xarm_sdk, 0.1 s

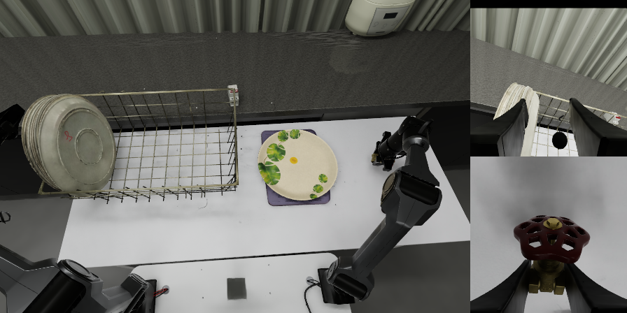R 387 -541 58, 7 -5 -100, -95 29 -8, 32. L 353 467 452, 95 -8 -29, 2 -95 32, 46. Camera 4 5 865, 47 -3 -88, -6 -100 0
right.set_servo_cartesian([387.1, -541.1, 58.3, -175.4, -1.3, -106.8])
right.set_gripper_position(269)
left.set_servo_cartesian([352.9, 467.5, 451.7, 131.7, -64.5, 46.4])
left.set_gripper_position(395)

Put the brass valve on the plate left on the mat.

right.set_servo_cartesian([387.0, -541.1, 58.2, -175.5, -1.3, -106.8])
right.set_gripper_position(0)
left.set_servo_cartesian([351.7, 471.3, 453.2, 132.4, -64.9, 47.3])
left.set_gripper_position(399)
